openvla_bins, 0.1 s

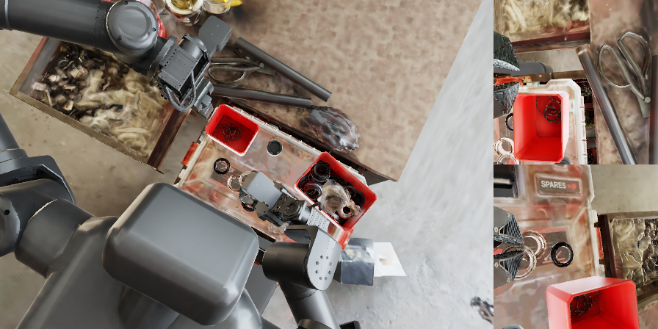R -3 57 1012, -48 -21 85, 58 -81 13, 8. L -113 -127 926, -1 14 99, 85 52 -7, 15. Camera 1061, 0 -14 -99

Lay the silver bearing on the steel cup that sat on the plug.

126 127 128 128 128 124 0 128 128 128 128 128 128 44
